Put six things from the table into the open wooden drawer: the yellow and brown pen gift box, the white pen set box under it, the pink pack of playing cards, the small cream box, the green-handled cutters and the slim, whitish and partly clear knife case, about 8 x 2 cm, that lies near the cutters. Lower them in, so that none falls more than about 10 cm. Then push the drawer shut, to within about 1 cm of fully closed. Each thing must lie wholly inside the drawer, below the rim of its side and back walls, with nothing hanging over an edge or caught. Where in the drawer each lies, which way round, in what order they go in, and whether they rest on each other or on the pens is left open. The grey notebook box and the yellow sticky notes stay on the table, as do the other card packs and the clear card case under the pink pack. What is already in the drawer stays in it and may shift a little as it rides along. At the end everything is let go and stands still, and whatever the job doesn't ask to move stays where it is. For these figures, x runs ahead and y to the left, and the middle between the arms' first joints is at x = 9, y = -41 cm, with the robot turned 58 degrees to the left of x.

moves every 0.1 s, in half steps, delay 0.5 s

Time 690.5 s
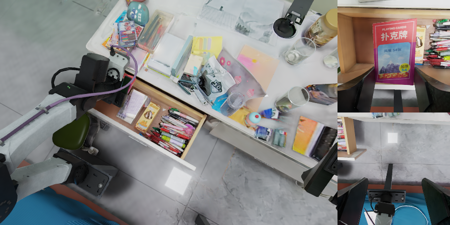C575 R583616247520589541590500456087 L457678319526583550589499454059

L502494506
L502494506
L504494505
L504494505
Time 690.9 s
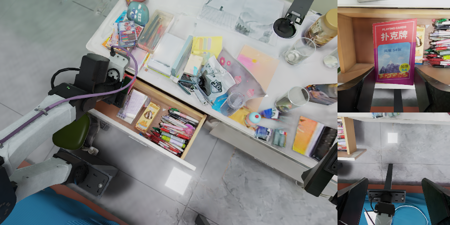C575 R583616247520589541590500456087 L457679318526583549588500453059

L502494506
L503494503
L503496501
hold
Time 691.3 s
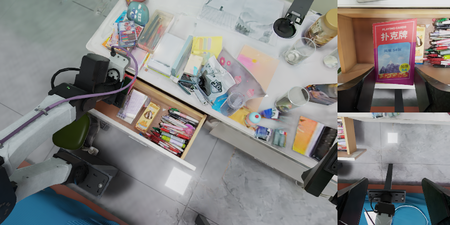C575 R583616247520589541590500456087 L457679318526583549588500453059

hold
hold
hold
L500530500
L500560500
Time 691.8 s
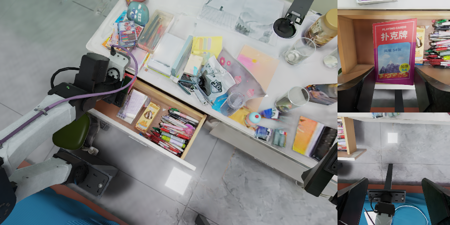C575 R583616247520589541590500456087 L458678319527582550588500453059

L500562500
L498586494
L499594498
L500590500
L500596500
L502592506
L502584506506500498490
L501586502506500498490
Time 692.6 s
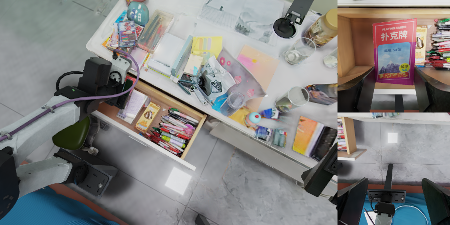C575 R583616247520589541590500456087 L458687319527583550588500453059

L502588504507500497490
L501582502507500497490
L499586498506500498490
L500584500507500497490
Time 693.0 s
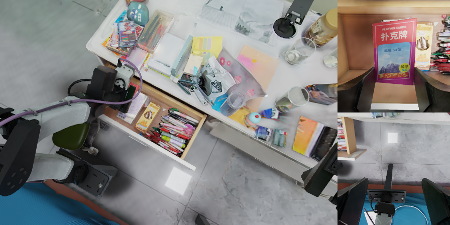C575 R583616247520589541590500456087 L457701318526584547588500453059

L500566500507500497490
L498554496506500498490
L500542500507500497490
L498534494
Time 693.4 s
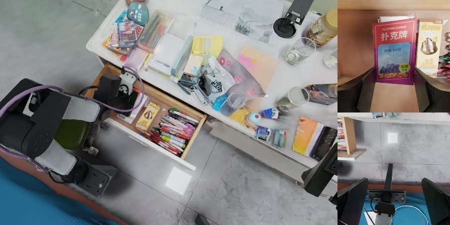C575 R583616247520589541590500456087 L457714319526584548588500453059

L495526489
L497512493502498499516
L495512489500498500516
L493516483498498501514
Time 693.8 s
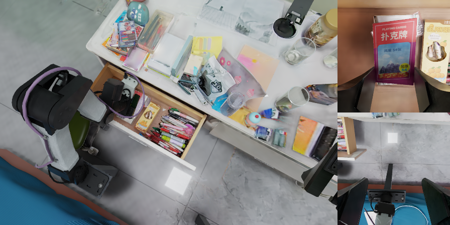C575 R583616247520589541590500456087 L458722320527583550588500453059

L489518479
L488516477493498503500
L490510482494498502500
L493506490
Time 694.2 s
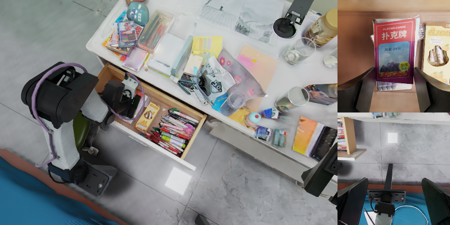C575 R583616247520589541590500456087 L459723321528581552588500452074

L494476492
L495446493
L497402499
L500372504
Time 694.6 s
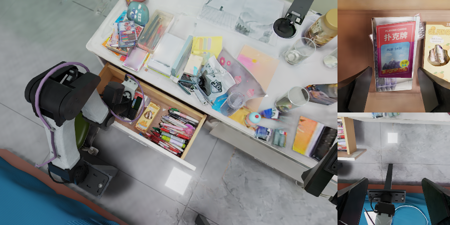C575 R583616247520589541590500456087 L458725320528581551588500452075

L495364493
L489374479487500505500
L487376475483500507482
L487376473482500510482
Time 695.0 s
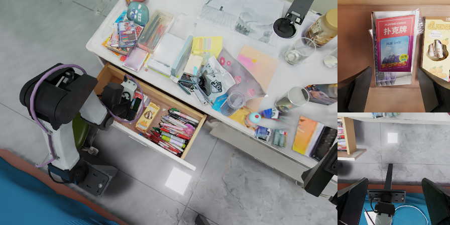C575 R583616247520589541590500456087 L459715320528580553588500452075

L495374474482498508489
L503374475482498508500
L532386484482496508500
L553398493484494509500
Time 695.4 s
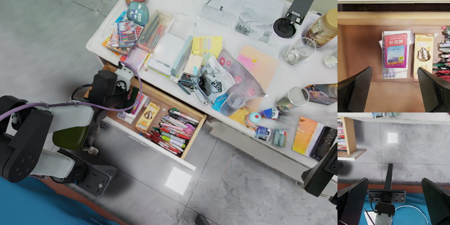C575 R583616247520589541590500456087 L460695322530577556588501453068

L563432500486492508500
L559466506487488510500
L551488509487484510500
L527490508490486508500
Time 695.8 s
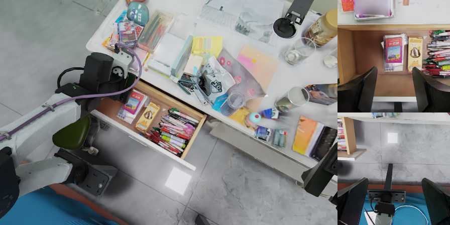C575 R583616247520589541590500456087 L466672324531579553587499451057

L535482516496486506500
L544482523498486505500
L567484530500488504500
L546486522500490504500
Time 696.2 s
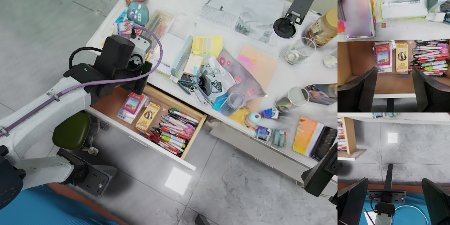C575 R583616247520589541590500456087 L478667325529582549587498451057

L542484522500488504500
L545482524500486504500
L565482531500488504500
L543488521500490504500
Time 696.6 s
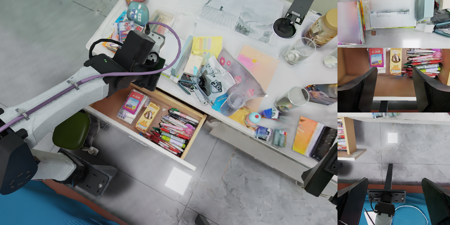C575 R583616247520589541590500456087 L488666329527583548589498454057

L541490520498490505500
L542488522496488506500
L558486530498488505500
L543488519498490505500
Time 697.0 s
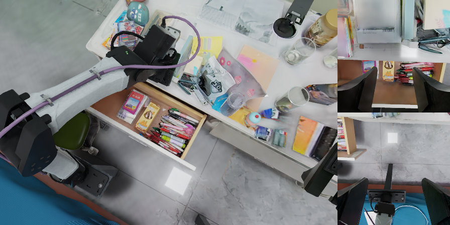C575 R583616247520589541590500456087 L500666333526583549590497456057

L528492510497492508500
L517492510498492510500
L519490514499492507500
L515492509499492507500
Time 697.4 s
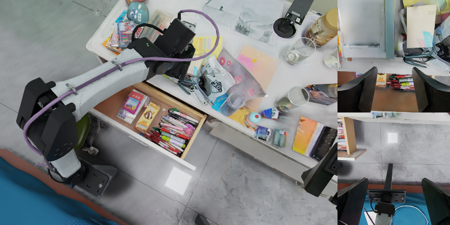C575 R583616247520589541590500456087 L511666338526584548591496459057

L507492506499492507500
L505492507499494509500
L503492507499494509500
L503492507500494506500
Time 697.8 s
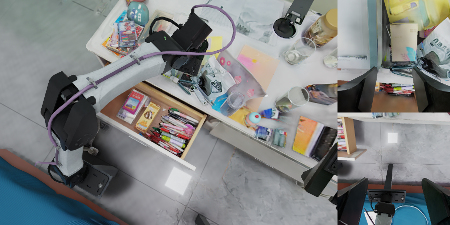C575 R583616247520589541590500456087 L517666340525584548592496460057

L500494504499494507500
L500492504499494507500
L495490504500496506500
L490492502501496508500
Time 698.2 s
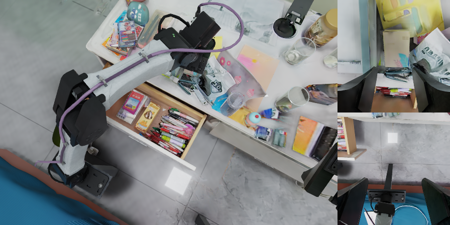C575 R583616247520589541590500456087 L521666341524584548592496461057

L487492499501496508500
L487492501501496508500
L487492501500496506500
L488492503500496506500
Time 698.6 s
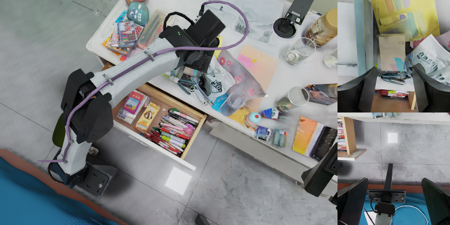C575 R583616247520589541590500456087 L523666341524585548592495462057

L490492502500498506500
L492496501
L494500500
L496504500
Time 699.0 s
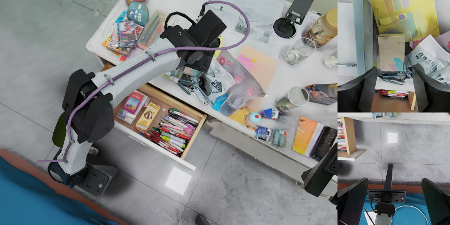C575 R583616247520589541590500456087 L523666341523585548593497462057

hold
hold
hold
hold
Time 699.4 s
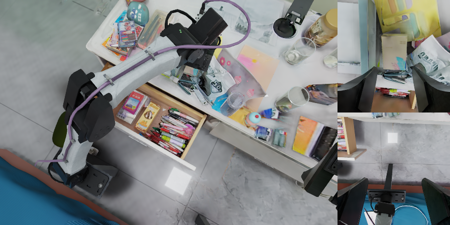C575 R583616247520589541590500456087 L521665341520585548593499463057

L502516506
L501534508
L503552512
L503566512
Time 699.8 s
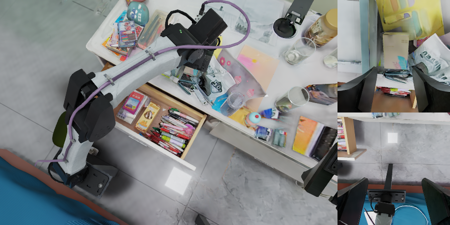C575 R583616247520589541590500456087 L521666341519586548593499463057

L504562514
L504552514
L504534514
L503524512
L502518510
L499516509
